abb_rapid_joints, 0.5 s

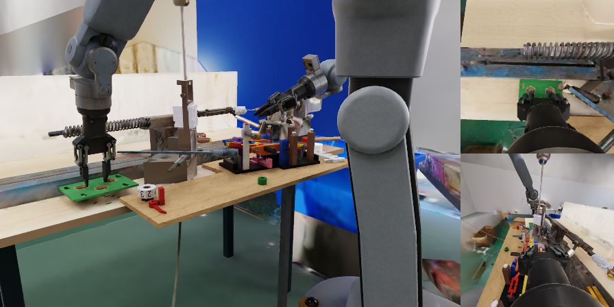R joints -70 24 -13 122 29 4 -1, 331 -59 159, 55 74 -39, 83 -56 10, 22. L joints 140 67 -39 -62 -131 23 17, 583 348 31, 16 -7 -98, -37 -93 0, 41. Camera -71 926 307, 44 -86 -25, -89 -45 0
T_ROB_R: MoveAbsJ [-69.9,24.1,-12.5,121.5,28.7,3.6,-0.8], vmax, fine, tool0;
T_ROB_R: g_MoveTo 21.7;
T_ROB_L: MoveAbsJ [140.4,66.9,-38.5,-62.4,-131.1,22.8,17.4], vmax, fine, tool0;
T_ROB_L: g_MoveTo 41.3;

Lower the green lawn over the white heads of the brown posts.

T_ROB_R: MoveAbsJ [-76.5,25.7,-11.3,125.7,10.4,9.7,11.7], vmax, fine, tool0;
T_ROB_R: g_MoveTo 22.2;
T_ROB_L: MoveAbsJ [133.4,57.8,-34.3,-66.6,-127.8,18.9,26.4], vmax, fine, tool0;
T_ROB_L: g_MoveTo 0.0;
